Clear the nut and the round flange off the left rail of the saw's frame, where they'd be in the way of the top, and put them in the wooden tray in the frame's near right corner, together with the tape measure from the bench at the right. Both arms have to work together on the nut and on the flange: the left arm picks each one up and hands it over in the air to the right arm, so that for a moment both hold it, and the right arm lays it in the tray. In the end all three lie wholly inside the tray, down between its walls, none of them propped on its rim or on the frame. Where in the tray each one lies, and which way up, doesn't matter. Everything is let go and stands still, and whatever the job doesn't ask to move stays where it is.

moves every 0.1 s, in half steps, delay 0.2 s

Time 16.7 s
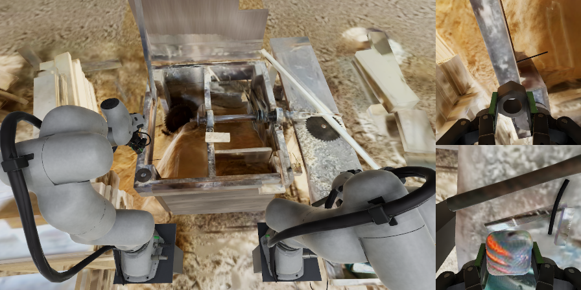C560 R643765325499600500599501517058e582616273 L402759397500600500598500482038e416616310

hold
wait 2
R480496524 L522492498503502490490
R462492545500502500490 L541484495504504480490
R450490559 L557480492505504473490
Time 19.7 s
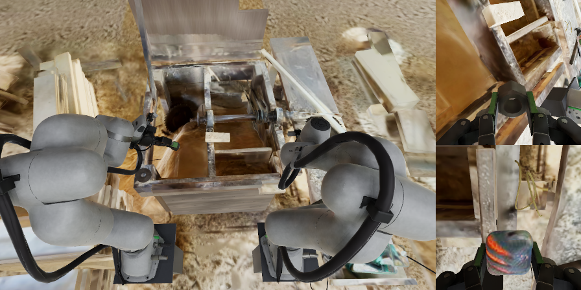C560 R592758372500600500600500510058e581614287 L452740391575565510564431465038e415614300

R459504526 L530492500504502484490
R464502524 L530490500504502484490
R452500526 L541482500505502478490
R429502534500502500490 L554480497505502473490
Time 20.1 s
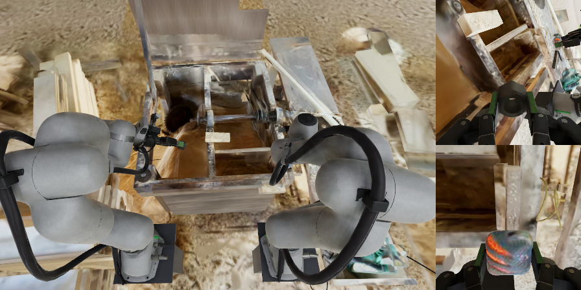C560 R582758377500600500600500509058e580614292 L461736390584553510553424462038e416614303

R458506523 L531492501503502486490
R464508524 L534488500504502484490
R451508528500502500490 L546480500506502476490
R435510533 L554482497505502473490
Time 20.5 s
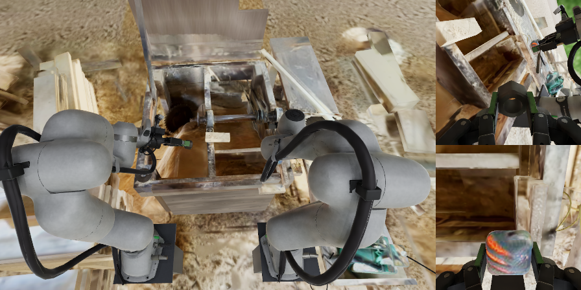C560 R572758382500600500600500508058e577614297 L468734389590542509542419459038e417615306

R444526531500504500490 L556484498505502473490
R455538528 L564472499508504468490
R467534519 L550484500506504476490
R472544514 L545488501505502478490
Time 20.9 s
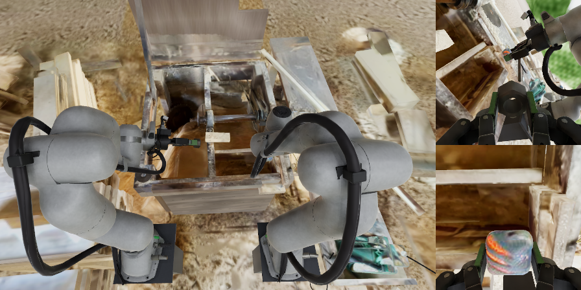C560 R560762388500600500600500507058e572615306 L480728387597522508523414455038e419616312

R482554513 L552476501506502472490
R483556511 L551480498504502475490
R488560509 L523500503503500490490
R497560505 L501496507
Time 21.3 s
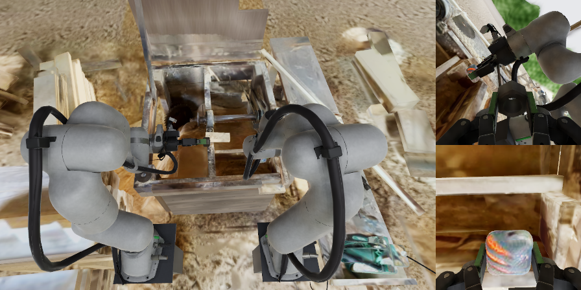C560 R555771390500600500600500506058e566618317 L491724386600503506505413451038e422619320

R501574503 L496496503
R499548506
R499544506
R501546503
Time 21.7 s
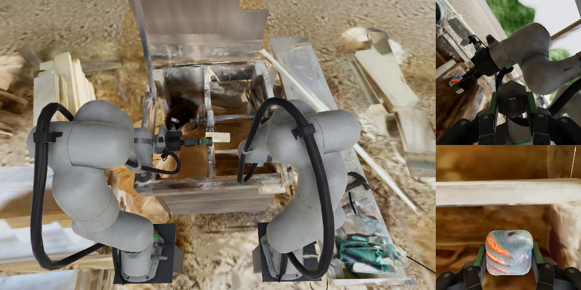C560 R554784390500600500600500506058e560624330 L492724387600501506504413450038e423620323

R503562499
R500552504
R497532505
R499524502
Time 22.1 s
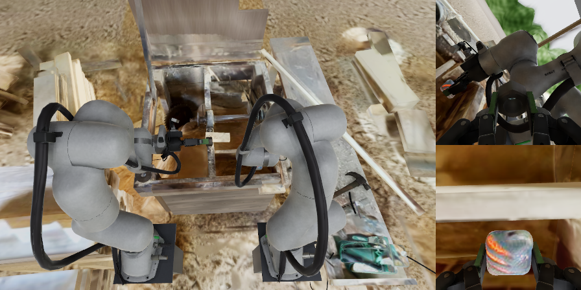C560 R554794390500600500600500506058e558630340 L492724387600500506503414450038e423620323

R500526500
R499522502
R501518503
R501512503
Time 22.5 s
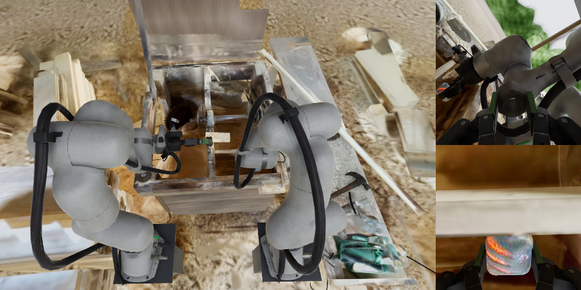C560 R554799391500600500600500506058e558634345 L492724387600500506503414450038e423620323

R502512501
R502516501
R502514501
R501510503
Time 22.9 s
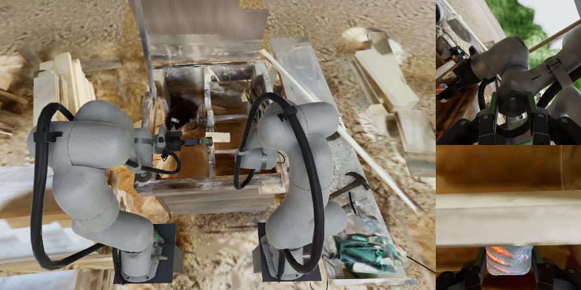C560 R554801391500600500600500506058e558636346 L492724387600500506503414450038e423620323

R499506502
R500506500500500500516
R501506498500500500516
R502504501500500500516
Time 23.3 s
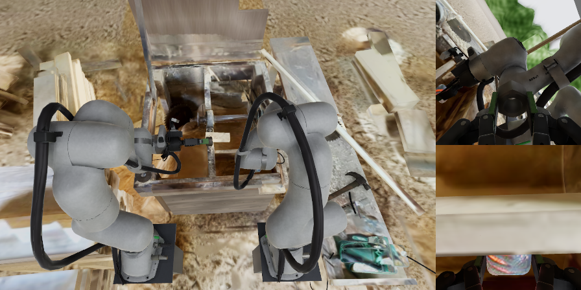C560 R554803391500600500600500506058e558637348 L492724387600500506503414450038e423620323

R502504501500500500510
hold
hold
hold
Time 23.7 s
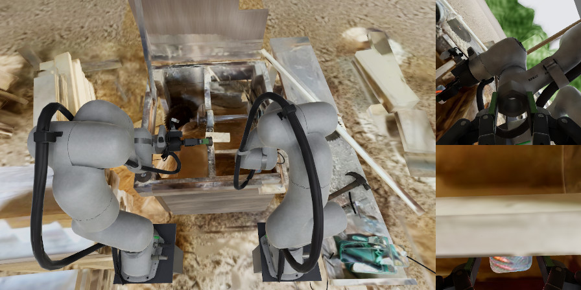C560 R554803391500600500600500506074e558637348 L492724387600500506503414450038e423620323

hold
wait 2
R500452500
R500402500
R492376493497502505500
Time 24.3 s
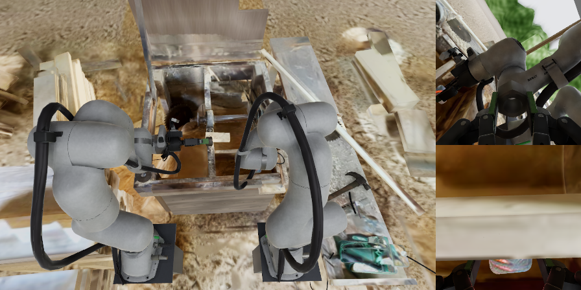C560 R554802391500600500600500506074e558636346 L492724387600500506503414450038e423620323

R488394489495504509500
R483430493492506519489
R472442494490506527489
R457446495488508535491
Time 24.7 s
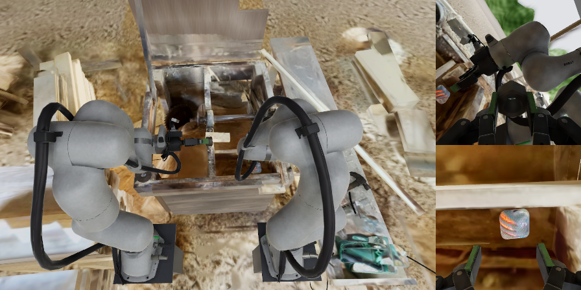C560 R552781391494600499600506504073e562623328 L492724387600500506503414450038e423620323

R454450496487510536500
R454454496486508538500
R457452495489508537500
R457450495489510537500
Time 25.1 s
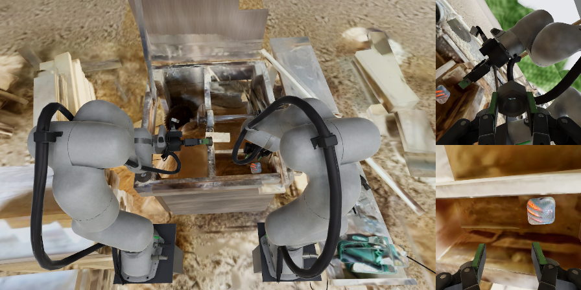C560 R544770390470595491595530496062e567619321 L492724387600500506503414450038e423620323

R455450494487510536500
R459450496487508536500
R461450497490508535500
R459452496490510535500
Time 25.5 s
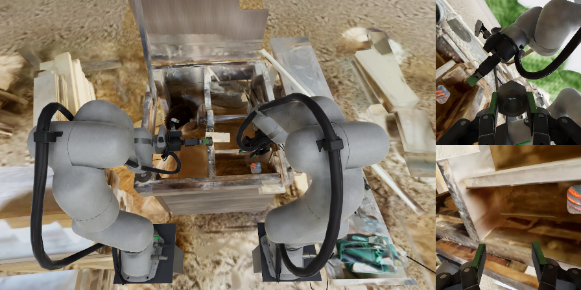C560 R534760389445582486583554485062e569618319 L492724387600500506503414450038e423620323

R458450493487510536500
R459450496487508536500
R462452498487508536500
R461454497488510535500
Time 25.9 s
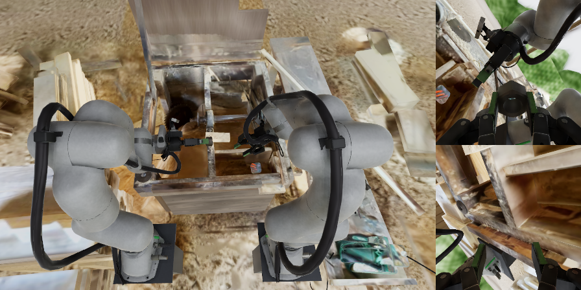C560 R525749389424563485565572474062e571618319 L492724387600500506503414450038e423620323

R459452496490510535500
R460450494490508535500
R460452494487508536500
R461454497487510536500
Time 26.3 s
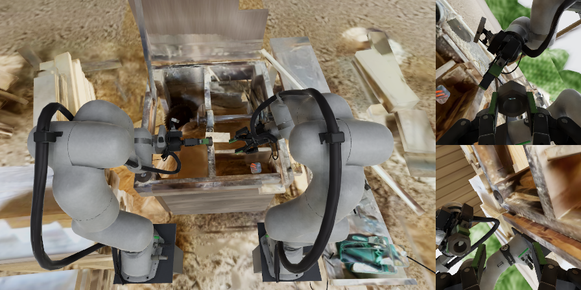C560 R516739388409539487541584464062e572619322 L492724387600500506503414450038e423620323

R461452497487510536500
R460452494488508535500
R462452495488508535500
R477472497493506521500
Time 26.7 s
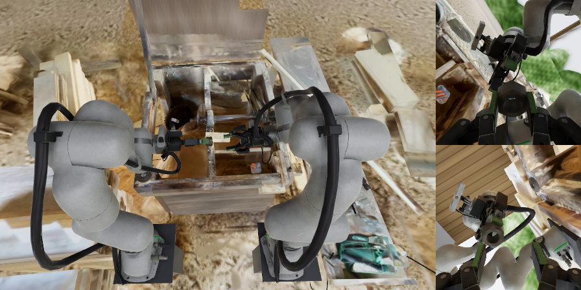C560 R508728388401512491515587454062e573621326 L492724387600500506503414450038e423620323

R495494497499502506500
hold
R502496496
R501498494
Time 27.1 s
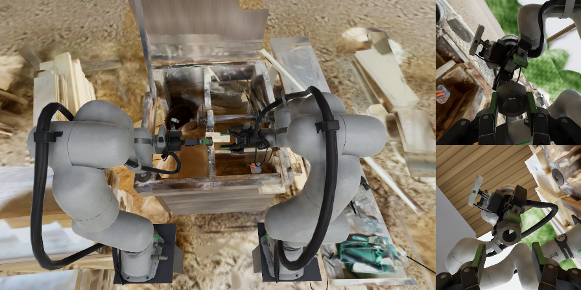C560 R504724388400499495502587451062e573622329 L492724387600500506503414450038e423620323

R501498494
hold
hold
hold
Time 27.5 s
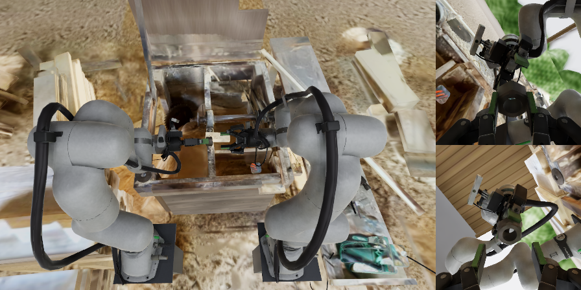C560 R504724388400500494502587450062e573622328 L492724387600500506503414450038e423620323

hold
R482502499
R469502499
R462504500
R470506502
R486504504
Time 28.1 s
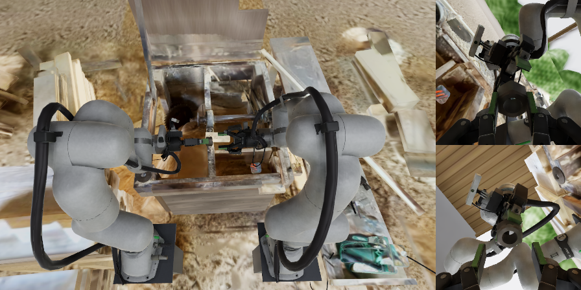C560 R500724387400499494503587450062e572622328 L492724387600500506503414450038e423620323

R487504502
R486502501
R481504501
R483504502
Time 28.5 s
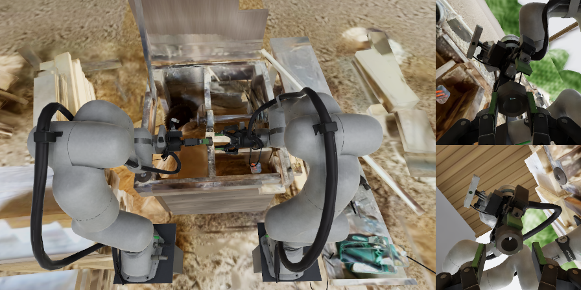C560 R497724387400500494503587450062e571622328 L492724387600500506503414450038e423620323

R486504501
R486504501
R490504501500500500460
R494502503500500500460
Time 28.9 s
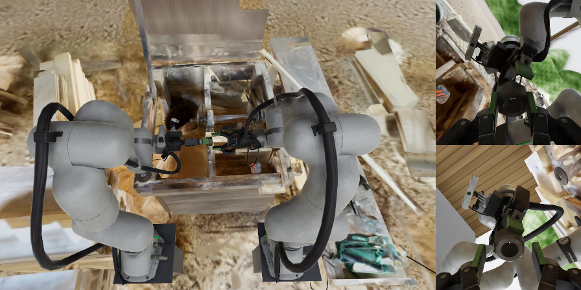C560 R494724387400500494503587450062e570622328 L492724387600500506503414450038e423620323

R498502504500500500460
R496502503500500500460
R497502501500500500460
R496502503500500500463
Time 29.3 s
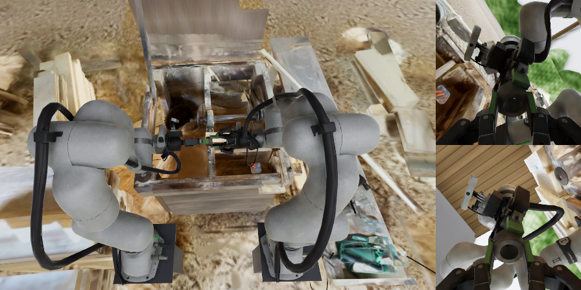C560 R493724387400500494503587450040e570622328 L492724387600500506503414450038e423620323

R496502503500500500463
R497502501500500500463
R499500502
hold
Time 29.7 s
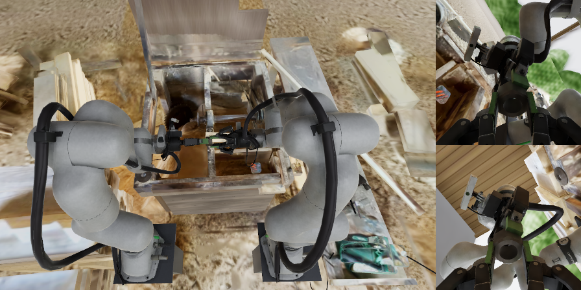C560 R493724387400500493503587450038e570622329 L492724387600500507503413450038e423620323

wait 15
L501498498500500500519
L501498498500500500519
L499498497500500500519
L494500503500498500511
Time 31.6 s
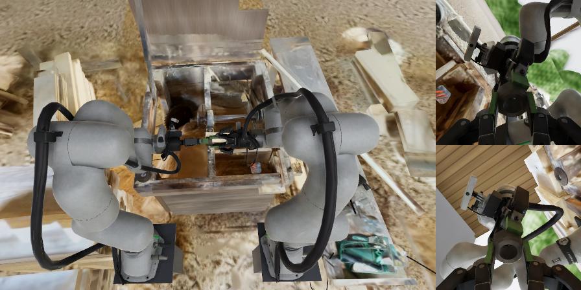C560 R493724387400500494503587450038e570622329 L492724387600500507503414450038e423620323

R526502498 L461504504498498504500
R548504499501500498490 L436506501
R554518497505496487490 L422514497494494515534
R541532495509492475490 L431524492488490526534
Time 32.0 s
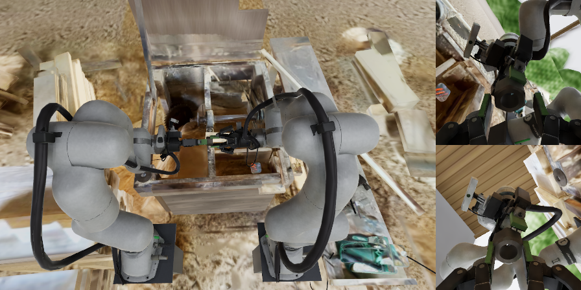C560 R494724387400500494503587450038e570622329 L492724386600501506503413450057e423620322

R527540492511490467490 L442528489488488535531
R527542492509490466490 L439528490488488535521
R532544492509490466490 L437534491486488534511
R531544494511490467490 L436534493486488534500
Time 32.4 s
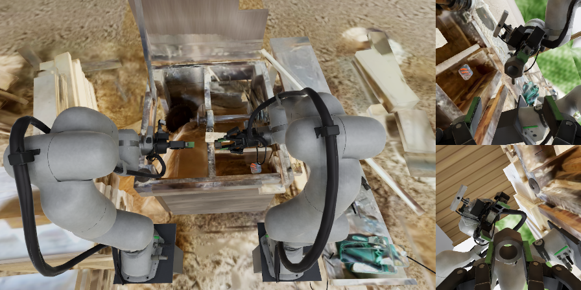C560 R504732387402520490522587457038e571621326 L476730384597521511524413458085e418616311

R531544494512490465490 L434532492486488534500
R532544492512490465490 L435530490488488535500
R532542492511490467490 L438532489488488535500
R532544492509492466490 L438532489486488534500
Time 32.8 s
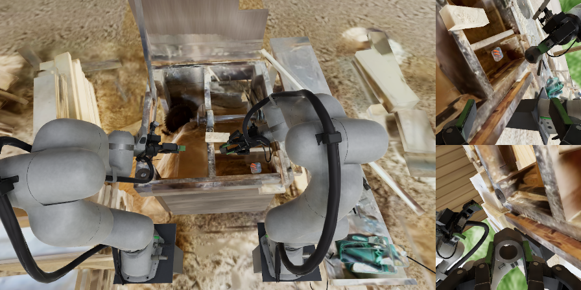C560 R510742386411544486546582466038e570619322 L463737382587546515549418469091e415614298

R532546492509492466490 L435532490486488534500
R530544491512490465490 L435532490486488534500
R531542494512490465490 L436532488486488534500
R532544495512492465490 L436532488486490534500
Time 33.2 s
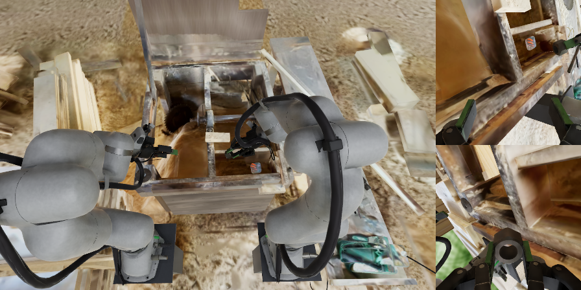C560 R517752385426566485567570476038e568618319 L450744380572568516570431481091e414613290

R532544492509492466490 L435532490488488535500
R533544493509490466490 L435532490488488535500
R531544497512490465490 L436532488488488535500
R533546497512490465490 L434530487485488535500
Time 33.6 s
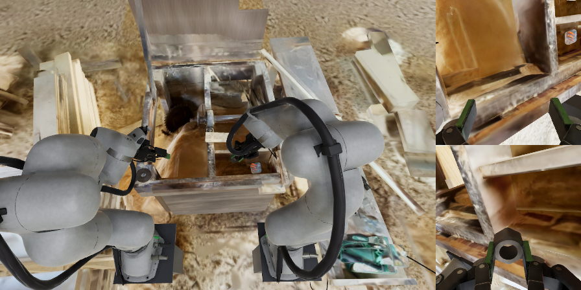C560 R523761384443581486582555485038e566618317 L439750378554583514584447491091e416613287

R533548493510490465490 L433532489485488535500
R534546496510492465490 L433534489485488535500
R530542498510492469490 L439532492487488532500
R526534498510492473490 L447526492490490527500
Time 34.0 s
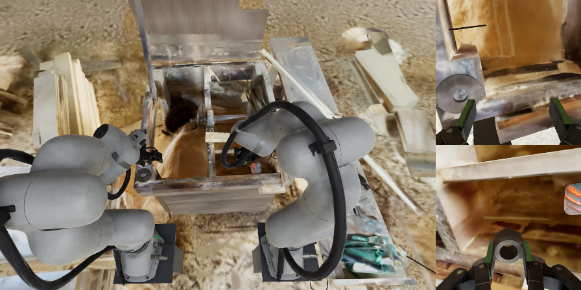C560 R530772383469595491595530496038e563619320 L424757375527596509596473503091e419613288

R522526501507494479490 L458520493493492521500
R513512500504498488490 L473512495495496513500
R511510501503498490490 L479510498494496511500
R514510503506496489490 L476510498495494509500
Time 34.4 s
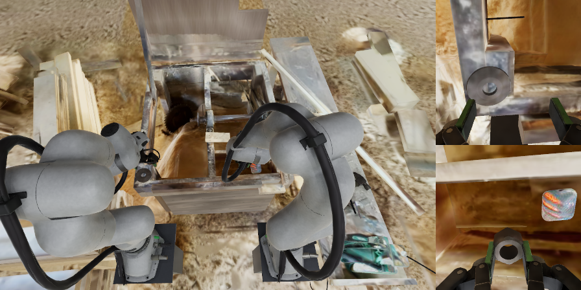C560 R535779383486599495599514502038e560621324 L416762373509600503599490510091e422613293

R513516498505496487490 L474512497496494512500
R508512498503498490490 L479510500497496510500
R508508502504498493490 L482508499498496508500
R510508503504498493490 L482508499496496507500
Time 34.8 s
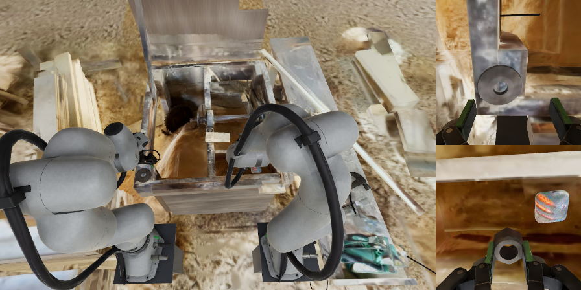C560 R537781383493600497600507504038e558622325 L412764373503600501599497512091e422613295

R510510499502498492490 L480508498498496508500
R507508499502498492490 L485508499498496508500
R505502503 L488506501
L493504501
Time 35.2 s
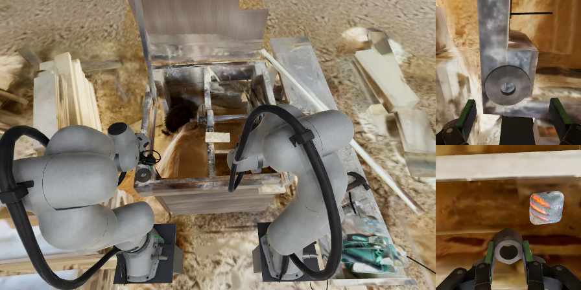C560 R538783382499600499600501506038e556622326 L409765372497600499599503514091e422614297

L495502502
L495502502
L495502502
L495502502
hold
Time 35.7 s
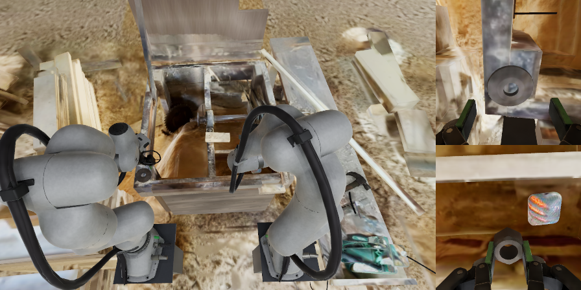C560 R539783383500600499600500506038e555623326 L409766372495600498599505514091e422614298

hold
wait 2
R500530500 L499520493499500506500
R500560500 L499540488500500513500
R497576501 L500548487501500514500
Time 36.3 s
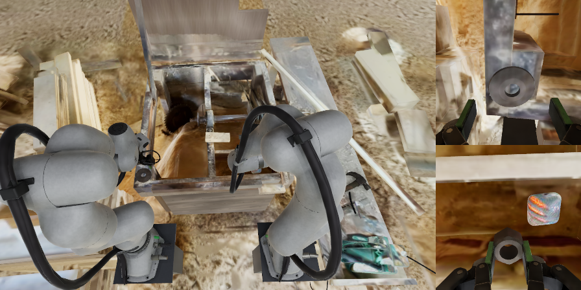C560 R539784383500600499600500506038e555624328 L408766372495600498599505515091e421614300

R495562504 L498540495502500508500
R495546504 L494532499
R497532501 L496526503
R497524501 L499518502
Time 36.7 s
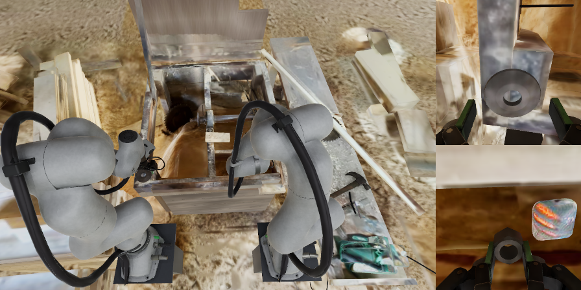C560 R539797383500600499600500506038e551632339 L408775370488599498598512514091e417615309

R496508500502500501515 L497506501500500500460
R497502501500500500515 L498500499500500500460
R498502499500500500515 L498500499500500500460
R498502499500500500509 L498500499500500500460
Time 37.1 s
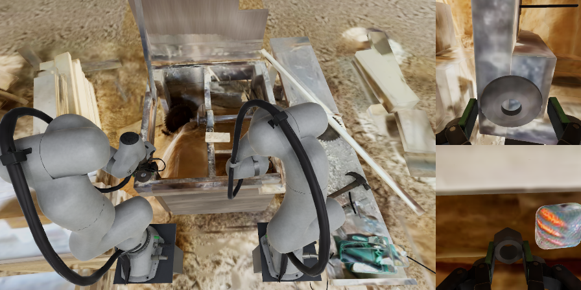C560 R539801383500600500600500506041e550635343 L408778370488599499598512514083e413617314

L498500499500500500460
L498500499500498500460
hold
hold
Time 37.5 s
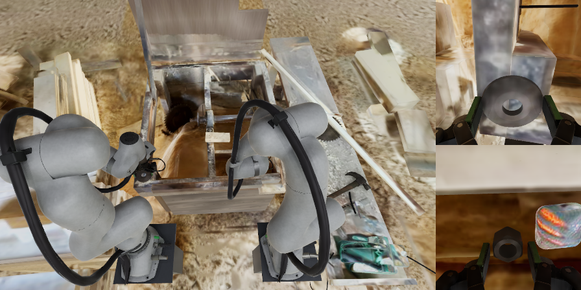C560 R539801383500600500600500506053e550635343 L408778370488599499598512515078e413617314

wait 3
R500460500 L500468504
R500420500 L499434511
R500390496 L500408513e582478385
R502396492 L505408512
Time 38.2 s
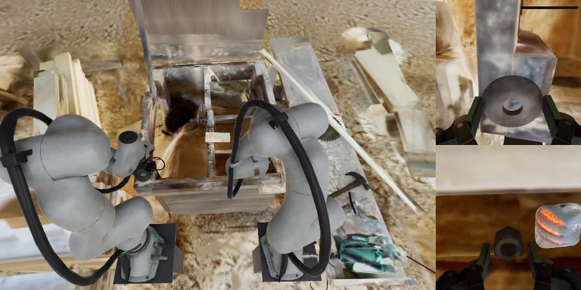C560 R539797383500600501600500506053e551632339 L407775371488599498598512515078e415616310

R505448496 L505454507
R506488497 L498490504
R504508497 L499508502
L499498506
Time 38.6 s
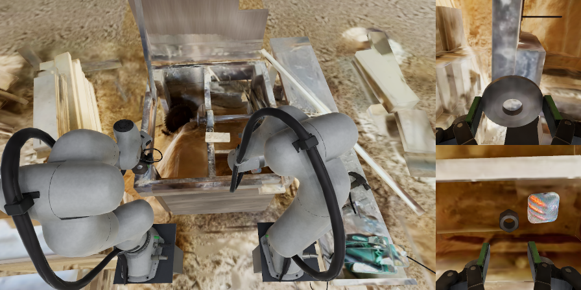C560 R538780383500600500600500506053e556621323 L408761372488599498598512515078e426614293

L500496504
L499496502
hold
hold
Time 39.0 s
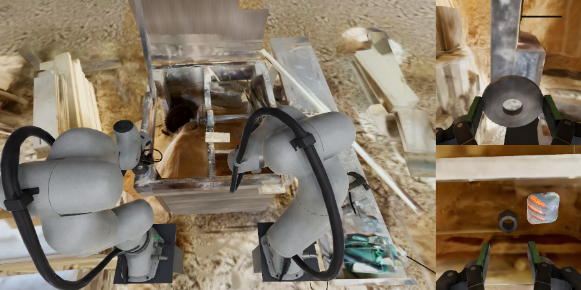C560 R538781383500600500600500506053e556621324 L408762373488599498598512515078e426614294

hold
hold
hold
R496486503493506512538 L528490506506506489490
R492472502488510523538 L558482511511512476490
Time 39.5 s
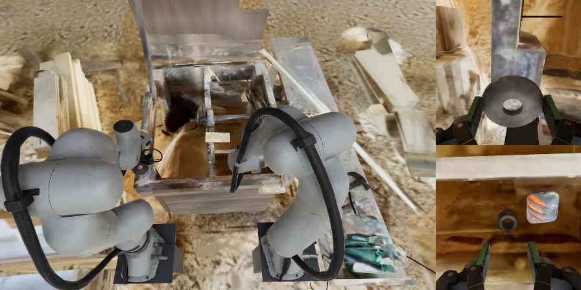C560 R539781383500600500600500506053e557621323 L408762373488599498598512515078e426614293

R492470507489506521536 L556482505510508478490
R487474502490508519527 L551484503510508478490
R482476499489510521517 L558482511510512473490
R488474505491508520508 L554484509508508477490
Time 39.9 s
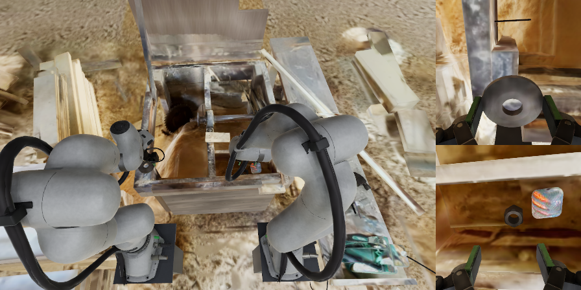C560 R538776383488599493599512500079e561619321 L417759374500600505600500509078e425614288

R493472505491508520500 L552484505509508480490
R487472500488510523500 L559480509512510474490
R488474505491508520500 L553482508511508476490
R493472508491508520500 L549484506510508478490
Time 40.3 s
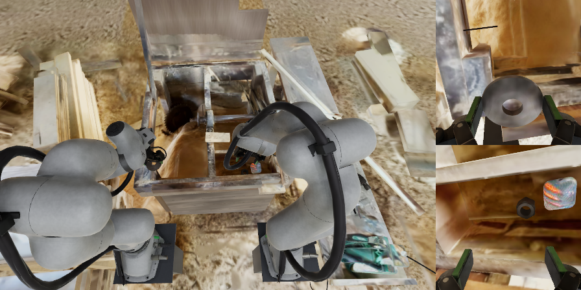C560 R535770383473595487596526491091e564618319 L428755376517598511599483502078e422614284

R487474500488510523500 L559480509511510476490
R490474506491508520500 L554482509508508477490
R493472508492508519500 L548484508508508477490
R486470501489510521500 L556480510512512474490
